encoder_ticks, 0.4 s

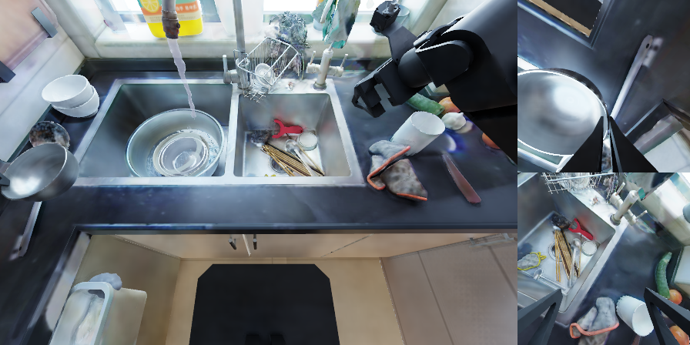R joints -47 46 44 -121 -40 -14 89, 560 -212 403, 61 5 -79, 51 -79 34, 99. L joints 99 -95 -113 105 -75 -36 69, 385 516 324, 4 -12 -99, -47 87 -12, 7. Torso joints 73. Base. Camera 217 24 655, 50 0 -87, 0 -100 0
1516,2569,2552,677,1589,1893,3061,99,3169,971,764,3241,1194,1644,2830,7,73,0,0,2048

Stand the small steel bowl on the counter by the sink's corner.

1516,2569,2552,677,1589,1893,3061,99,3156,935,723,3243,1205,1677,2769,0,73,0,0,2049
